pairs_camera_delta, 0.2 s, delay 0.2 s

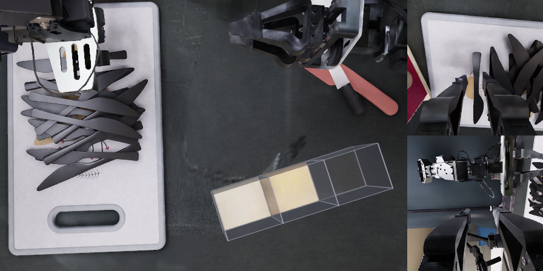R 38 -110 499, -99 -12 -1, -2 7 100, 27. L -148 -123 674, 1 7 100, 11 99 -7, 20. Camera 709, 2 -7 -100

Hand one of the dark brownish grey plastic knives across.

R: position x=+0 y=+0 z=+0 grip=-1 | L: position x=-6 y=+1 z=+5 rotation rx=-0.4 ry=-0.9 rz=+0.0 grip=-1
